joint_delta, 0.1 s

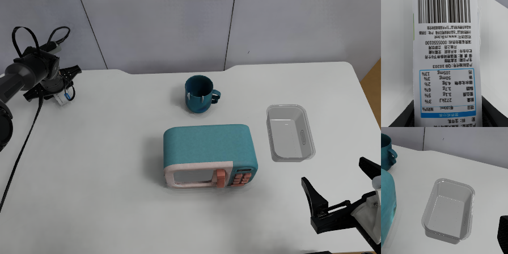R joints 9 4 -19 -7 42 -6, 157 -292 267, 89 14 -43, 22 -96 15, 100. L joints -2 136 -105 25 43 -55, 550 344 47, 35 26 -90, 58 -81 0, 39. Camera 11 -30 720, 49 -3 -87, -6 -100 0

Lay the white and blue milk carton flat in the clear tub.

R559543538454382462500 L499498497496510500485
